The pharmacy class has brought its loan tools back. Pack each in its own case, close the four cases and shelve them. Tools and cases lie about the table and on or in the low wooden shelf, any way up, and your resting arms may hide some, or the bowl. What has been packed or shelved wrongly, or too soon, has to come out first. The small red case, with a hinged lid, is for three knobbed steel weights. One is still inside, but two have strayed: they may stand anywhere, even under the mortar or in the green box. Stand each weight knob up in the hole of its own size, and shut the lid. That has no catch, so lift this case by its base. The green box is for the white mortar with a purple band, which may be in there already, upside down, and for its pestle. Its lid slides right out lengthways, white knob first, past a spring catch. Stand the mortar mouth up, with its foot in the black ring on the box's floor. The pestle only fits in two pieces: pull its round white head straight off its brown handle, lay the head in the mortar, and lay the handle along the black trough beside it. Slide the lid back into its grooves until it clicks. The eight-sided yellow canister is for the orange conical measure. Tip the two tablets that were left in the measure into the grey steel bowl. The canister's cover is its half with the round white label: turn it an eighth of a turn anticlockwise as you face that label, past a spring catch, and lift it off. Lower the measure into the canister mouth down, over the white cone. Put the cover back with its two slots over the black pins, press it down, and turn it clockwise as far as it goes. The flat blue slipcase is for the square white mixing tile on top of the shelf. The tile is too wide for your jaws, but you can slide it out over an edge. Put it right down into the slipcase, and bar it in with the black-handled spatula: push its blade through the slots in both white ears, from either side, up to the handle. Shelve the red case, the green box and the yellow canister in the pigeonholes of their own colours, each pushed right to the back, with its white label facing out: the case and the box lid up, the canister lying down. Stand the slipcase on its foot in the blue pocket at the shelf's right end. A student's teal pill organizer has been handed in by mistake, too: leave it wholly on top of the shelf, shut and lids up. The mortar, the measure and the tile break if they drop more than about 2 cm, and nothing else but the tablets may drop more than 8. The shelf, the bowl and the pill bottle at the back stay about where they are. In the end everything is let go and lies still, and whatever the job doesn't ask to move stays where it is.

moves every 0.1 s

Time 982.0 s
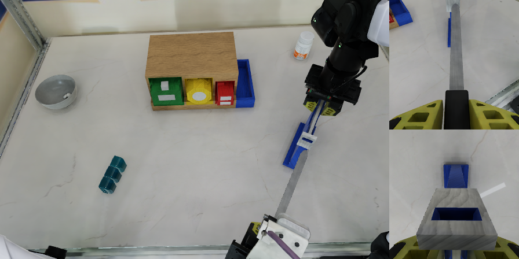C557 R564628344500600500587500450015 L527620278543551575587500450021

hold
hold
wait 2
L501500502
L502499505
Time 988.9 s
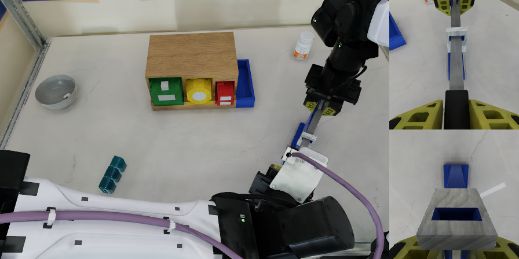C557 R564628344500600500587500450015 L539619303545552573585500448021

L511502514
L511502514502497500490
L511501515501497499490
L512501516501497499490
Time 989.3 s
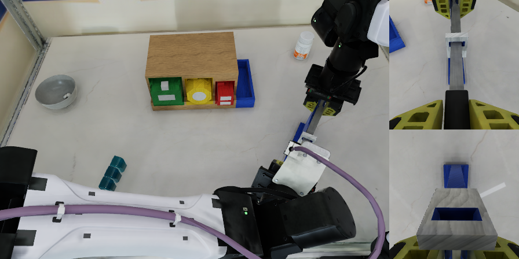C557 R564628344500600500587500450015 L540619305545551573585500448021

L510502514
L511501515502497500490
L500500500500500500490
L500500500
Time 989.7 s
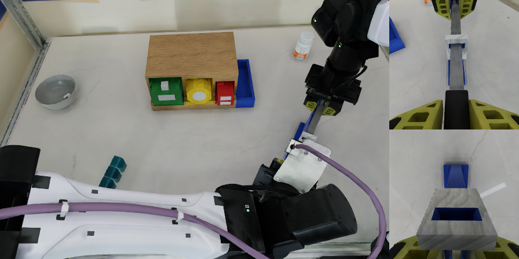C557 R564628344500600500586500450015 L540619305545552573585500448021

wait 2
L500500500
L500500501501500499490
hold
L501500502502500499490
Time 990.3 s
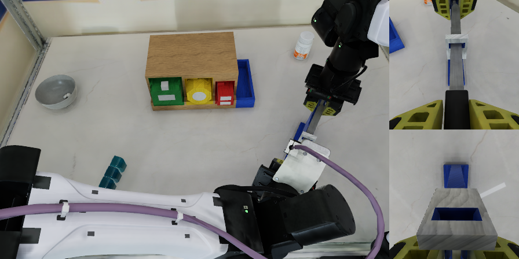C557 R564628344500600500586500450015 L540619305545551573585499448021

L501500502
L501500503503500500490
L501500503
L501500503
